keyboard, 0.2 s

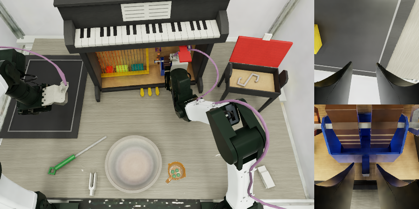R 76 776 509, -10 35 93, 99 1 11, 35. L -412 714 326, 12 99 10, 13 8 -99, 40. Camera 826, 1 90 43, 100 -2 0

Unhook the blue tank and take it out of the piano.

R> f1 x1 L> d9 r5 s23 i2 q2 l5
